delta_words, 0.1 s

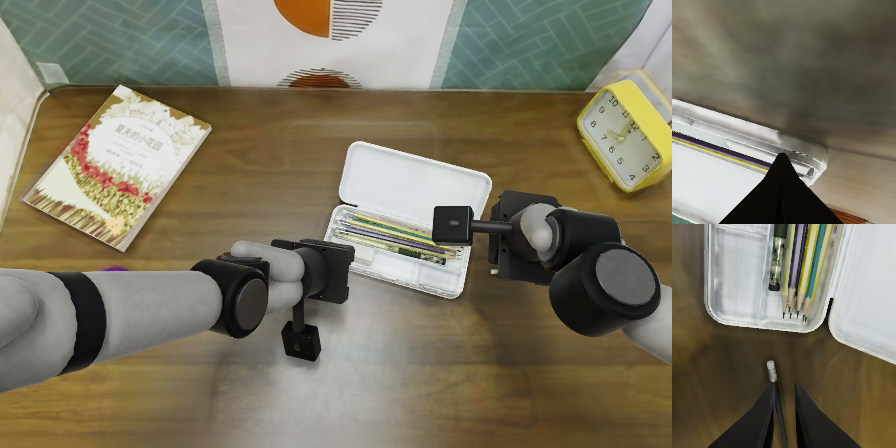R 225 593 224, -5 99 16, 11 -15 98, 13. L 16 637 226, 40 80 44, -91 32 26, 0. Camera 664, 2 92 40, 100 -3 0

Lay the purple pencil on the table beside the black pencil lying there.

R left 69 up 9 away 13 tipaway 1 cw 4 tipleft 1 close 2 L left 1 down 2 near 1 tipnear 1
